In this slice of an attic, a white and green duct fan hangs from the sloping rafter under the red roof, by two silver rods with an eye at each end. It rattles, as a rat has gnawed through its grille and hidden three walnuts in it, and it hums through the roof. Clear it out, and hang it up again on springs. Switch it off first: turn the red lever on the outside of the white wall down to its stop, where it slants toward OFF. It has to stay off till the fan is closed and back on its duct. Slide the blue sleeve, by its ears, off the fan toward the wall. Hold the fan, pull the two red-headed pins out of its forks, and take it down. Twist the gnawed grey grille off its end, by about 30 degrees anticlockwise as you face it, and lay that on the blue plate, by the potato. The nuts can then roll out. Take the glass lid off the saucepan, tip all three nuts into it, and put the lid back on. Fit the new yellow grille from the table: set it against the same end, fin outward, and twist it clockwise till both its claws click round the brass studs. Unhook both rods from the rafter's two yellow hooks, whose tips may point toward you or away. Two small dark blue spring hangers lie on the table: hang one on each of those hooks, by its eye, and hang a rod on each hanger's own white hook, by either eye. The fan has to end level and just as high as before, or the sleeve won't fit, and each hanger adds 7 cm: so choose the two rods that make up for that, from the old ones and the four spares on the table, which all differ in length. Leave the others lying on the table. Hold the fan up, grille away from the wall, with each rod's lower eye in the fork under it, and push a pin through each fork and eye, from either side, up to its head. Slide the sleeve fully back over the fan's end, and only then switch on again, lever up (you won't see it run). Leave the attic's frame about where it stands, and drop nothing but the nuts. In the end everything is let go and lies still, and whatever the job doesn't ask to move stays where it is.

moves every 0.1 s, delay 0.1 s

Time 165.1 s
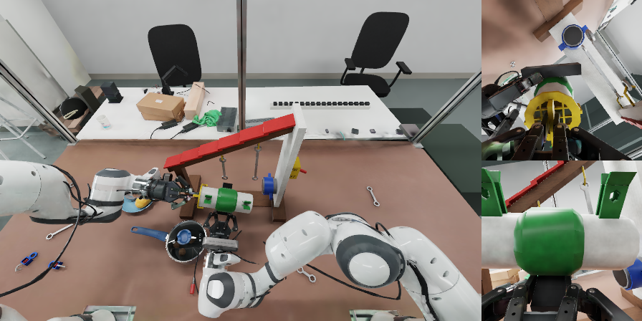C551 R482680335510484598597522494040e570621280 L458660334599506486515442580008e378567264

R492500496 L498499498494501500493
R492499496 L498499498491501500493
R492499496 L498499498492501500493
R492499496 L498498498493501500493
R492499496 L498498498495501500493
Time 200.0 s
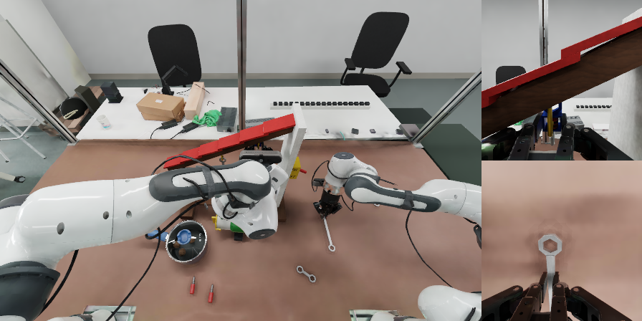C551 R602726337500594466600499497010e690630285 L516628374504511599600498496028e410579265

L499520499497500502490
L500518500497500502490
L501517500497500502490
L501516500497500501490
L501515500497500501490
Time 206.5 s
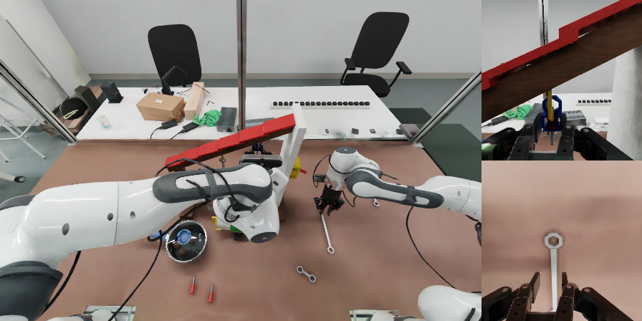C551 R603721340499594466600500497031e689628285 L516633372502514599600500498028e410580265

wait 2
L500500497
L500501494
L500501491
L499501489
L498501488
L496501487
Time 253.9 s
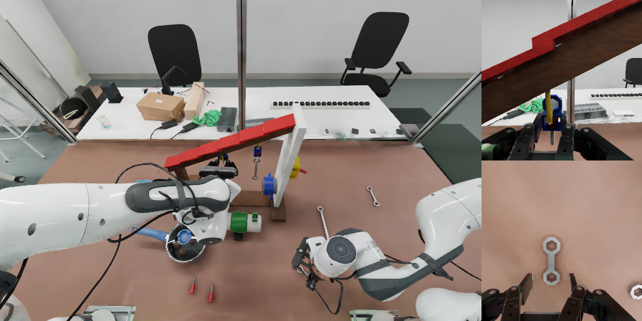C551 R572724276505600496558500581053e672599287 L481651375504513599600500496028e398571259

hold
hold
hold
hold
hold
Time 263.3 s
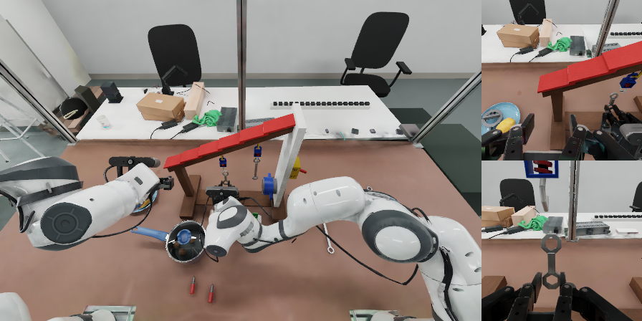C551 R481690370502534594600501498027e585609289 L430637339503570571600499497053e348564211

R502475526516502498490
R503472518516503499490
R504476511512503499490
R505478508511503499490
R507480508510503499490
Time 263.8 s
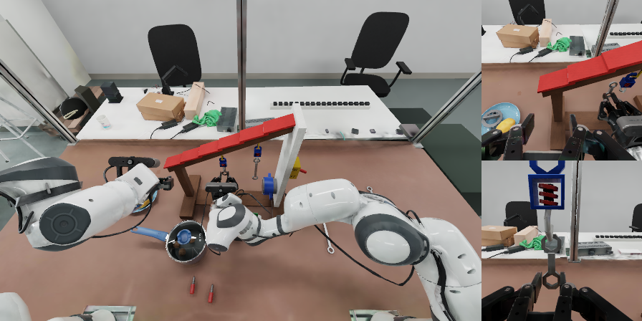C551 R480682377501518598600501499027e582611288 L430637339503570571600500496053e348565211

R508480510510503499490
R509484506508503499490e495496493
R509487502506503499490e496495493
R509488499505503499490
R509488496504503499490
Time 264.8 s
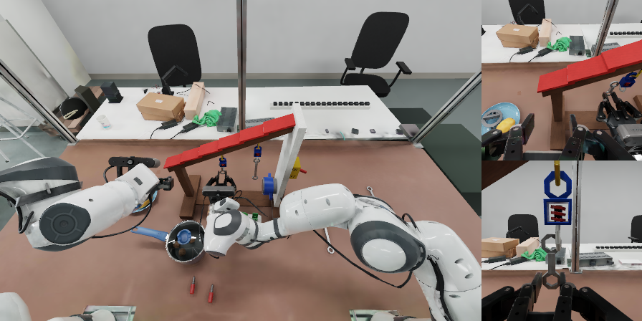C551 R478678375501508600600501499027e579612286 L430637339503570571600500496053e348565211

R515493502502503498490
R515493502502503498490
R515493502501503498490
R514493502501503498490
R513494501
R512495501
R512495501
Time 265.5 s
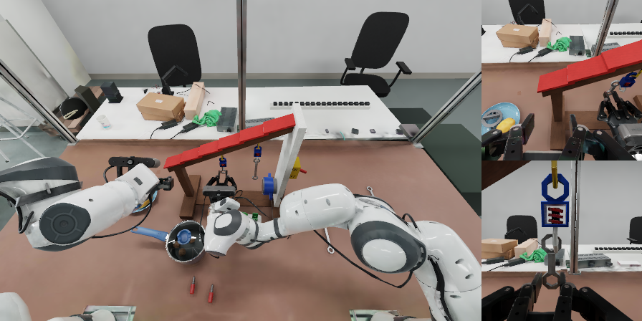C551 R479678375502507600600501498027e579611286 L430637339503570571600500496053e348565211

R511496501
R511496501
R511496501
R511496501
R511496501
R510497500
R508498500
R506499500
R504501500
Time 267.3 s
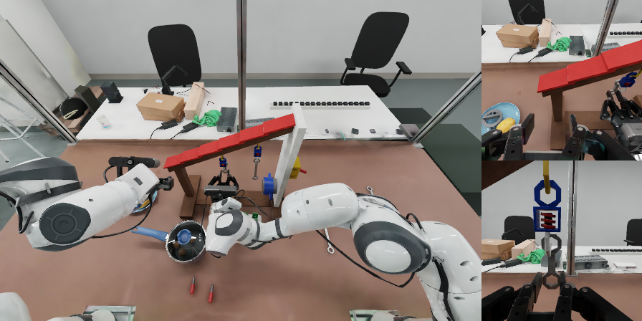C551 R482676375503507600600500497027e580610285 L430637339503570571600500496053e348565211

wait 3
R498499496500499500490
R497498493
R497498490
R497498489
R497499489
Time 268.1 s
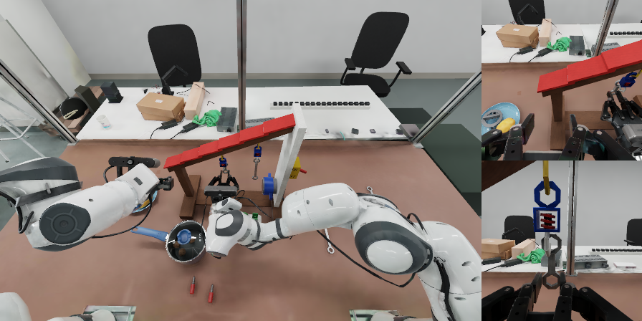C551 R482676374503507600600499497027e580609285 L430637339503570571600500496053e348565211

R498499489
R499500488
R499500489
R498499491
R498499493
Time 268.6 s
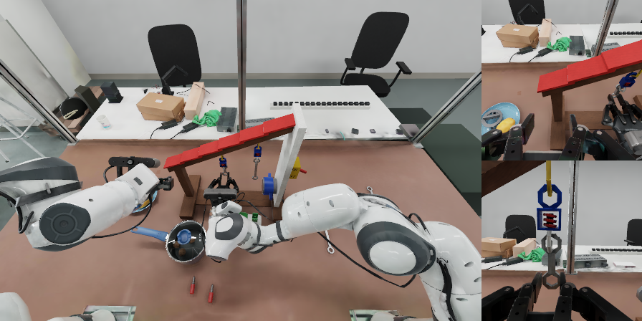C551 R482677371503507600600499497027e580608285 L430637339503570571600500496053e348565211

R498498495
R498498496
R498498497
R498498497
R498499497
R498499497
R498499498
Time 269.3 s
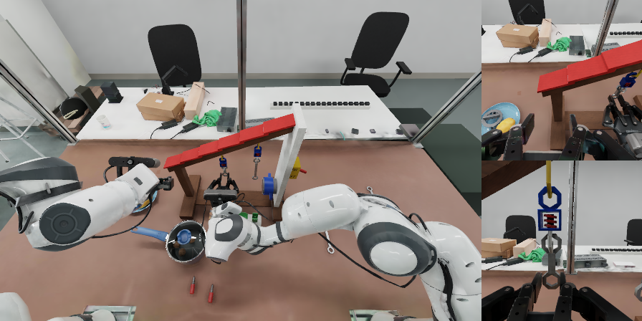C551 R481676370503507600600499497027e580608284 L430637339503570571600500496053e348565211

R498500498
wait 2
R499502499
R499504498501500501490
R499506498
R499508498
R498509499
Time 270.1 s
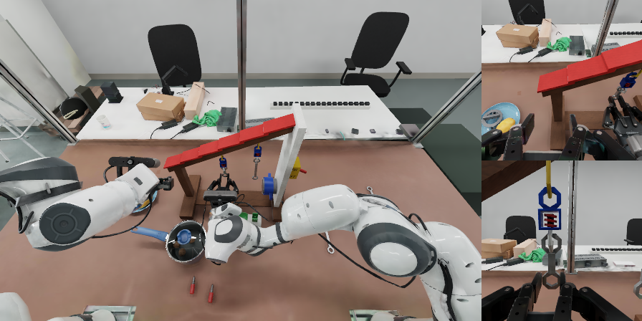C551 R481676369503507600600500497027e580608284 L430637339503570571600500496053e348565211

R498510500
R498509501
R498508501
R497507502501500500527
R497506502501500500527
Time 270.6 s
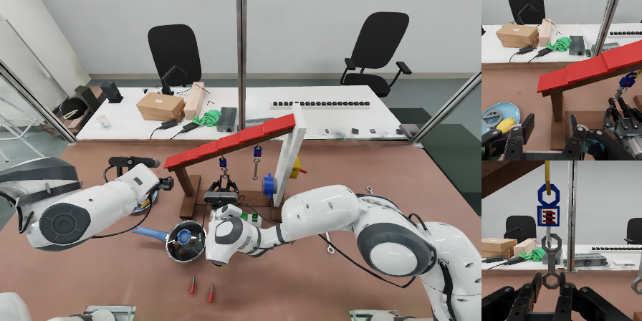C551 R482678369503507600600500497027e580608284 L430637339503570571600500496053e348565211

R497506502501500500527
R497506502501500500520
R497506502501500500507
R497506502
R497506502
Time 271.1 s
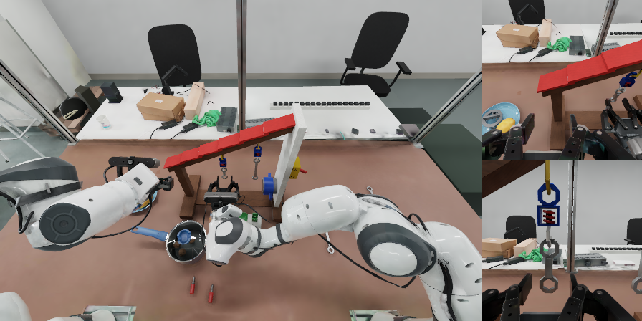C551 R482678369503507600600500497054e580608284 L430637339503570571600500496053e348565211

R496505502
R496503503
R496500503
R496498503
R496497503
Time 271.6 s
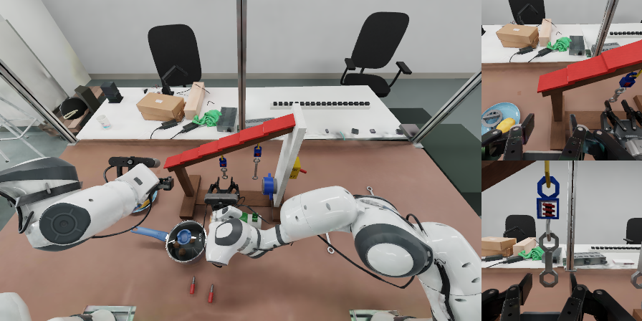C551 R482680368503507600600500497054e579609284 L430637339503570571600500496053e348565211

R496496490
R496496476
R497495462
R501495452499500501500
R505496457
R510493457496500500500
R515490458496500499500
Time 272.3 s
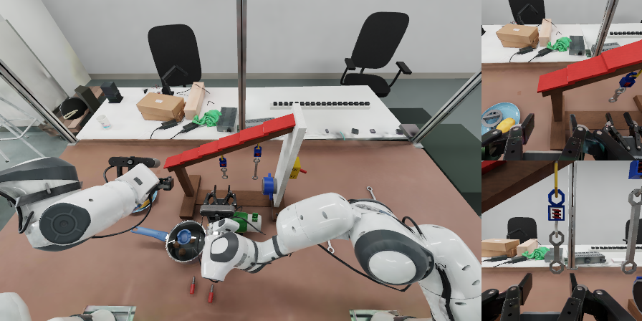C551 R479680356503505600600501497054e577608281 L430637339503570571600500496053e348565211

R519486455495500499500
R517486464496499499500
R518486461496499499505
R519488460496499499505
R521490455496500499500
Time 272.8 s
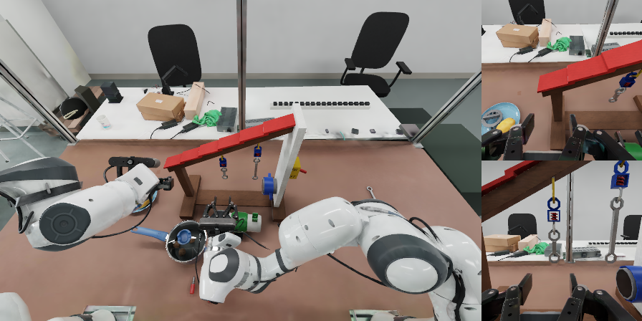C551 R481678343503509600600501497054e577603278 L430637339503570571600500496053e348565211

R518491463497499499500
R519497463496499499500
R520504462496499500500
R522509458495500500500
R518505467496500499500
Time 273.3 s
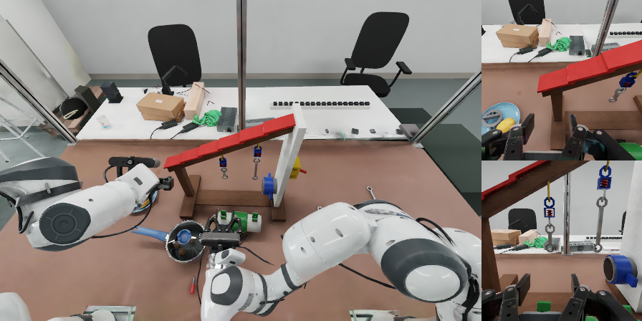C551 R485679328503514599600501497059e578599275 L430637339503570571600500496053e348565211

R517512471497500499500
R516520476496500499500
R518530476495500500500
R515525482496500500500
R513532484496500499500
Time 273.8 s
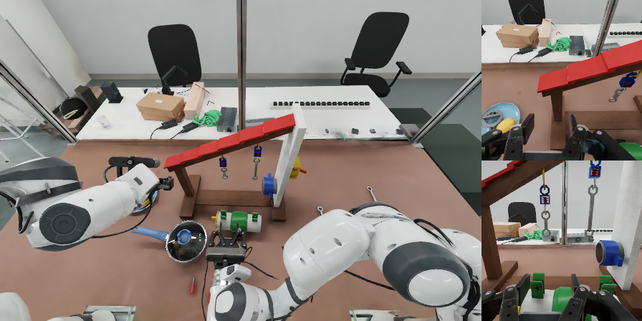C551 R489687317503519598600501497059e577599274 L430637339503570571600500496053e348565211

R513537487496501499500
R513543487496501499500
R511535489496501499500
R510536489496501499500
R509537488496500500500
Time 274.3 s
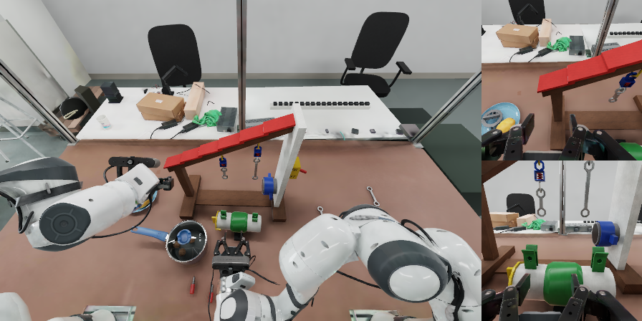C551 R492699313503522597600500497059e574604275 L430637339503570571600500496053e348565211

R508541488496500500500
R506533490
R504534491497500500505
R502531493498499500505
R500530495498499501505
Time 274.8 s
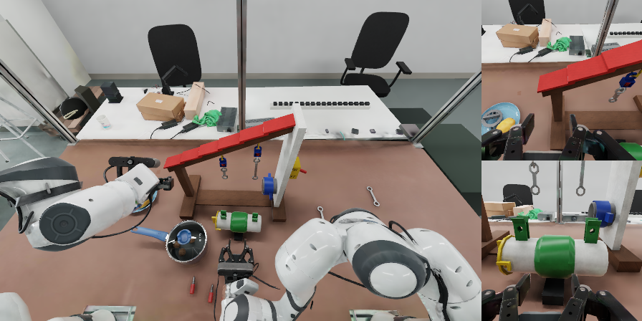C551 R496714309504527596600499496061e571611276 L430637339503570571600500496053e348565211

R499527496
R497521502
R495514507e502514511
R494509511e505511512
R495506512498499500500
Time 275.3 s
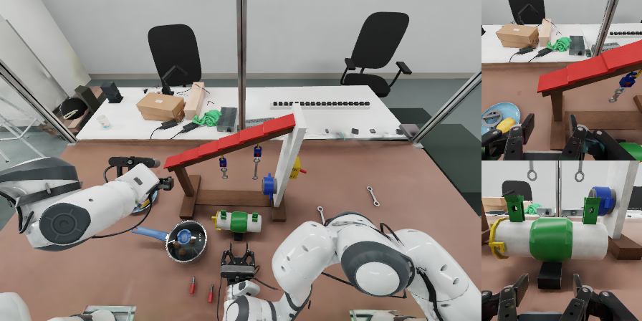C551 R497722309504527596600500496064e569616277 L430637339503570571600500496053e348565211

R497506512
R498504509
R497504508
R496504508
R495504509498498499500e508508513
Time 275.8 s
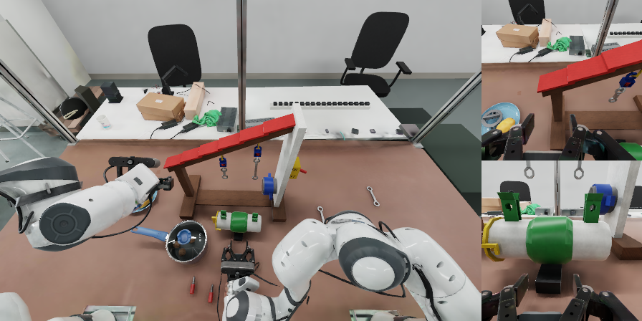C551 R498723312505527596600500495064e570618279 L430637339503570571600500496053e348565211

R495504507498498499500e507507513
R496505505497498499500
R496504502497499498500
R496502500497499498500
R495500500497498499500
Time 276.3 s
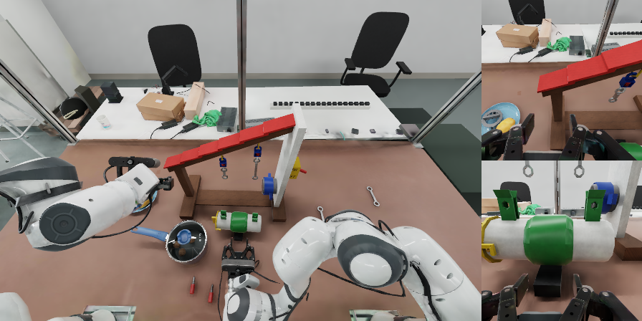C551 R498724314504527596600501495064e571619280 L430637339503570571600500496053e348565211

R495500500497498499500
R496500500497498498500
R496500500497498498500
R496500500497498498500
R496500500497499498500
R496500500497499499500
R497501500
R497501500
R498502500
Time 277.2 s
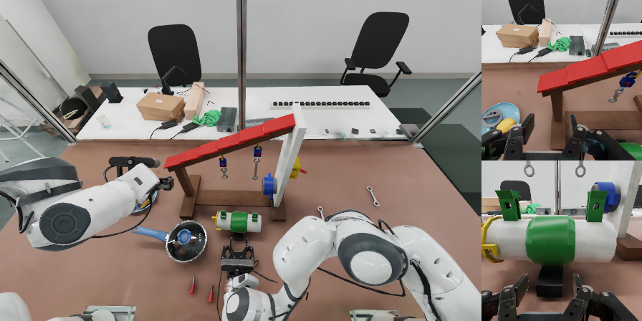C551 R497724314504528596600501495064e571619281 L430637339503570571600500496053e348565211

R498502500
R498502500
R497501500
R497501500
R498501500
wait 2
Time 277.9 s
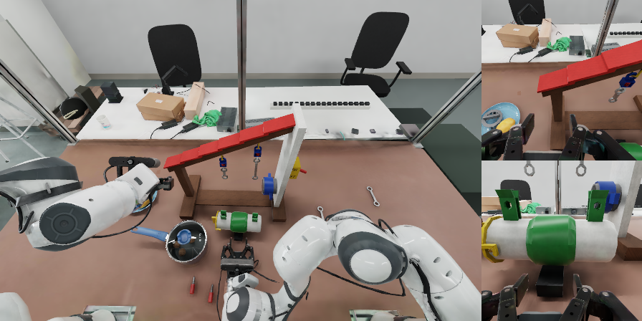C551 R497724314504528596600501496064e571619281 L430637339503570571600500496053e348565211

hold
hold
hold
hold
hold
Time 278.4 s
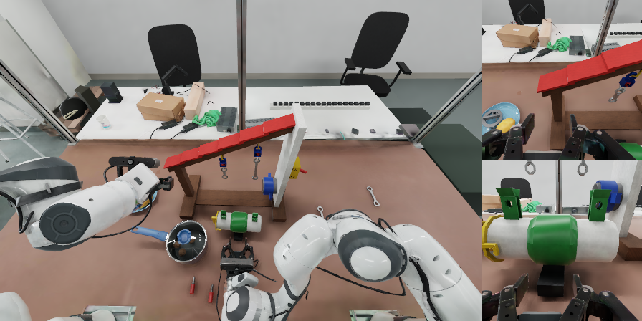C551 R496724314504529596600500496064e572620282 L430637339503570571600500496053e348565211

hold
R500501504500501500500
R500502508500502500500
R500503512500503500500
R500504515500504500500
R500506517500503500500
R499507517
R499507516e503510507
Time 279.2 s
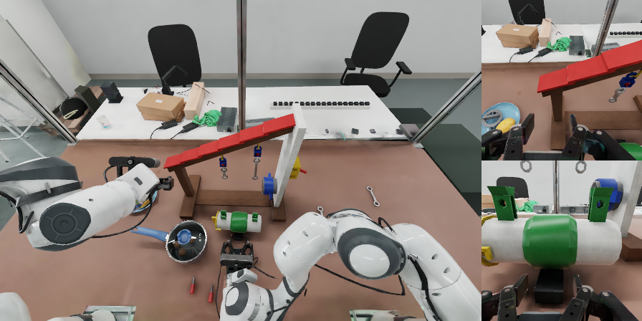C551 R497725318506530595600500493064e573621283 L430637339503570571600500496053e348565211

R499506515e503509507
R500506513
R500505511
R499504509
R498503509
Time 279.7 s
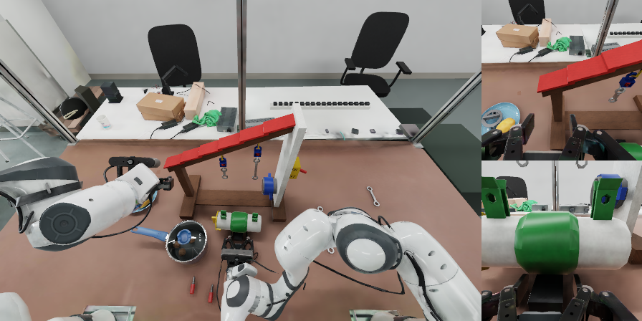C551 R498727323507529595600500493064e574623286 L430637339503570571600500496053e348565211

R498502507
R498502505
R498502503
R498502502
R498502502
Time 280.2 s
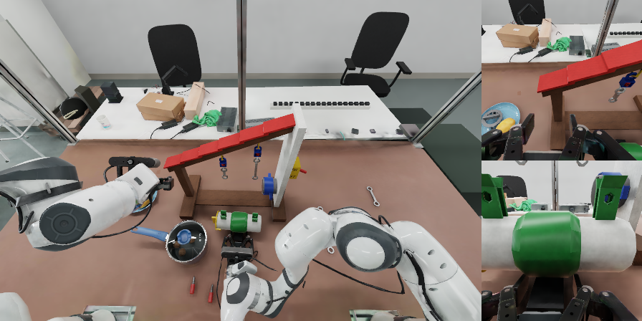C551 R498727324507530595600500493064e575623286 L430637339503570571600500496053e348565211

R499501502
hold
hold
hold
hold
R499499500501500500460 L504510490499500500500
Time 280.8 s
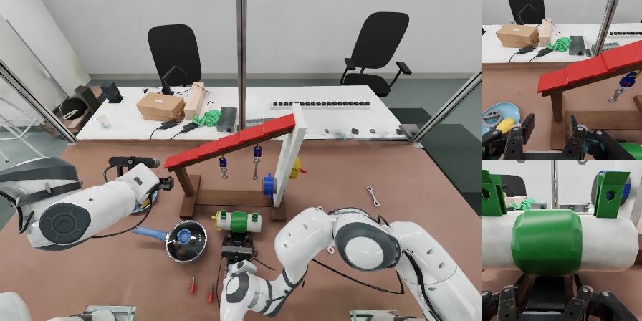C551 R497728325507530595600500492064e575624286 L430637339503570571600500496053e348565211

R499499500501500500460 L509521480497500500500
R498498499501500500460 L511524477
R498498499501500500460 L513531470497499500500
R499498499501500500460 L513534467496498500500
R499498499501500500460 L514537463496498500500
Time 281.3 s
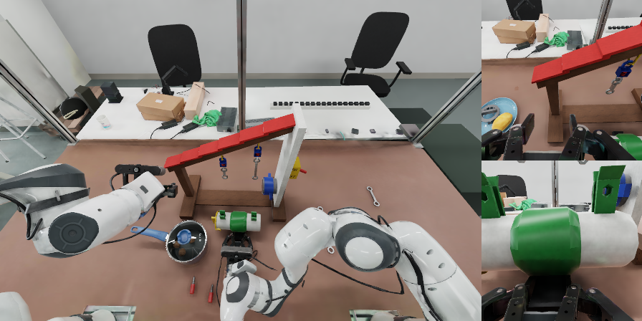C551 R497728325507530595600500493041e575624286 L434643334503572569600500495053e348564211

R499498499501500500460e501503502 L509530470497498500500
Re501504502 L508531469497498499493
L507532468496498499493
L509536464496498499494
L507530470497498499500
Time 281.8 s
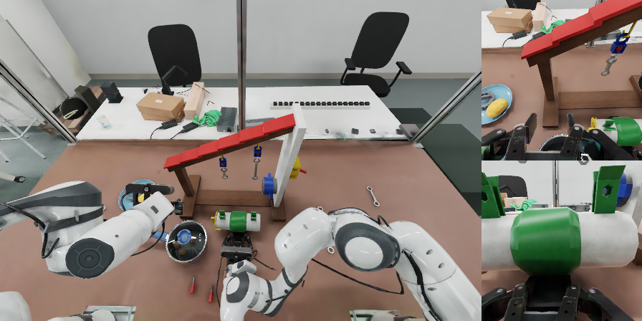C551 R497728325506529595600500493041e575624287 L438654324503575566600501495045e350564212

R501490499 L507531468497498499500
R501481499 L506532467496498499500
R501472499 L507536463496498499500
R502471500 L505530469497498499500
R503460501 L504531468497498499500
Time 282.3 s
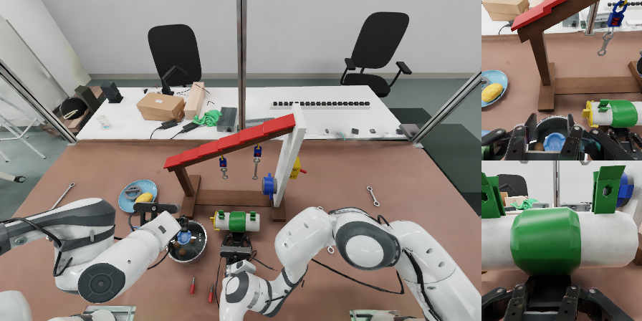C551 R496727324506530595600500493041e575624287 L442663314503577564600501495046e351563212

R505451501 L503532467496498499500
R505442500 L503536463496498499500
R507445500503500500490 L501530469496498499500
R510442498503500499490 L500531467496498500495e504498505
R512440498503500499490 L500532466496498500495
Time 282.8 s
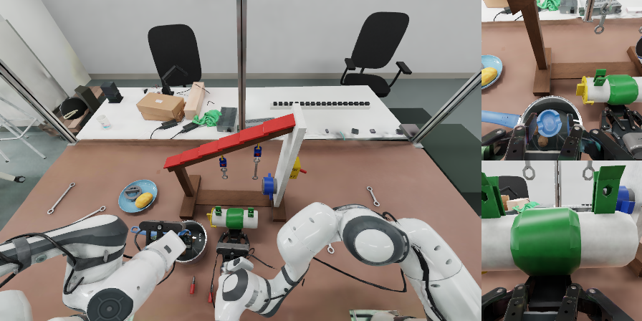C551 R493717325506532595600502493041e578620288 L445675302503579561600501494046e354562213

R512437497503500498490 L501536462496498499500
R513445497503500499490 L499530468497498500500
R513444497503501499490 L499532468497498500500
R513443497503501499490 L499532468497497500500
R512439497503501498490 L500536464497497500500
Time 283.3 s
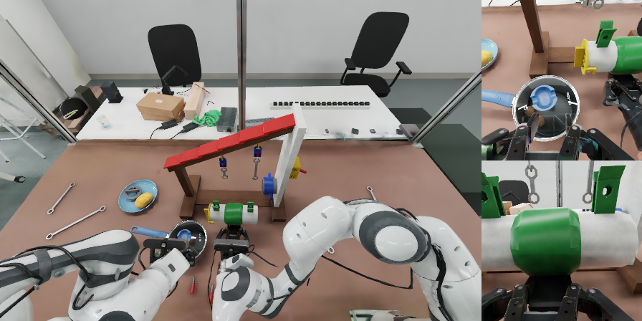C551 R492704324505532595600502494041e582612288 L447685291503582557600500495041e358561216

R512446497504500498490 L499530470497498500500
R513444497504500498490 L499532469497498500500
R513443497504500498490 L499533468497498500500
R513440497503501499490 L499535465497498500500
R513447497503501499490 L498529471
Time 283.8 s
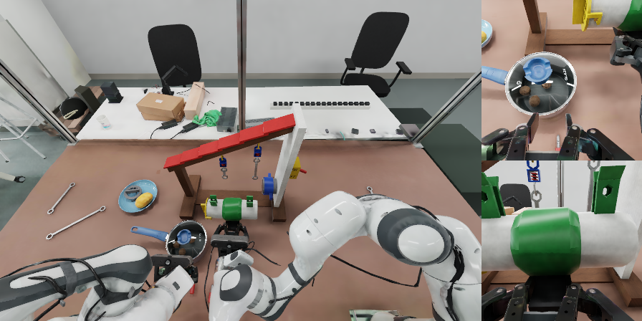C551 R491692324505532595600501495041e585605287 L448694281502584554600500496041e364560219

R513446497503501499490 L498530471498499500500
R513446497504500499490 L499531472498500500500
R512444496503500499490 L501534469
R512451496503500499490 L500528475
R511454498503500499490 L502530474498499501500
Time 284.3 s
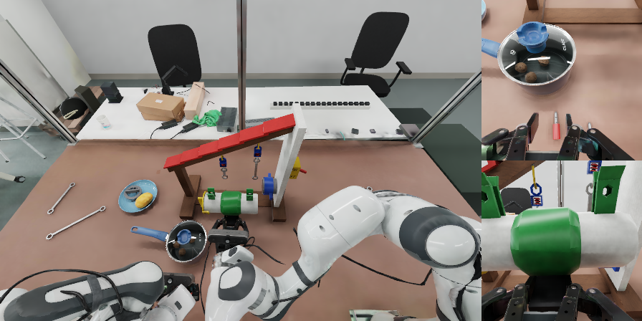C551 R491677324505532595600501494041e589598285 L449706268502586550600500496041e373560223

R510458500503500498490 L504532474
R509462501503500498490 L504532476498499500500
R507479508 L502534487499499500495
R505494514 L500535499499499501495
R504512518 L498528507
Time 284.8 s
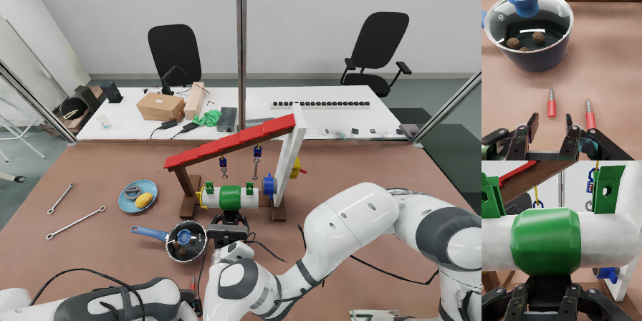C551 R491669325505531595600500495041e591594284 L451716258503588547600499495038e385561230

R502523520 L497522512
R498527519503499501490 L496515513
R495531517503499502490 L496508512
R492534515503500503490 L495503510503499500500
R491532514502500503490 L495500509504500500500
